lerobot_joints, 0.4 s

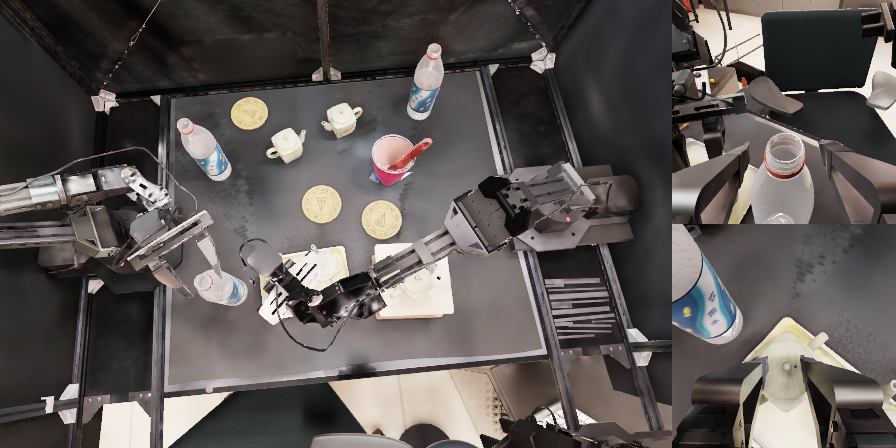R joints 22 50 -39 -40 68 79, -109 151 95, 45 45 -77, 71 -71 0, 25. L joints 21 -41 70 -72 70 112, -130 264 208, -81 -46 -36, -49 87 -1, 53. Camera -273 28 933, 30 -2 -95, -10 -100 -1
{"right_j1.pos": 21.6, "right_j2.pos": 49.8, "right_j3.pos": -39.5, "right_j4.pos": -40.3, "right_j5.pos": 68.1, "right_j6.pos": 78.8, "right_grip.pos": 47, "left_j1.pos": 21.4, "left_j2.pos": -41.0, "left_j3.pos": 70.0, "left_j4.pos": -72.2, "left_j5.pos": 69.9, "left_j6.pos": 111.9, "left_grip.pos": 100}

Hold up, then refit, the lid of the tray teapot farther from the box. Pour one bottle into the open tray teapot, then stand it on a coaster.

{"right_j1.pos": 21.7, "right_j2.pos": 49.9, "right_j3.pos": -39.6, "right_j4.pos": -40.3, "right_j5.pos": 68.3, "right_j6.pos": 78.9, "right_grip.pos": 0, "left_j1.pos": 21.4, "left_j2.pos": -41.0, "left_j3.pos": 70.0, "left_j4.pos": -72.2, "left_j5.pos": 69.9, "left_j6.pos": 111.7, "left_grip.pos": 0}
